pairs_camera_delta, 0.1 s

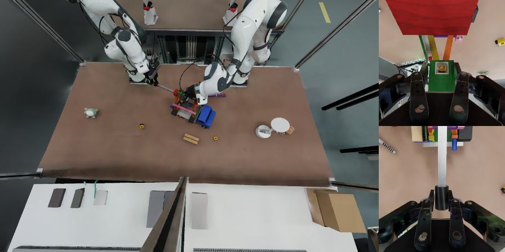R -261 -328 920, 19 37 91, -44 86 -26, 24. L -46 -227 885, -60 -4 80, -43 86 -28, 40. Camera 1053, 0 -31 -95

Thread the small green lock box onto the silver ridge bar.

R: position x=+1 y=+1 z=-2 rotation rx=-1.0 ry=-0.6 rz=-0.3 grip=-24 | L: position x=+1 y=+3 z=-2 rotation rx=+0.0 ry=-0.1 rz=+0.1 grip=+16
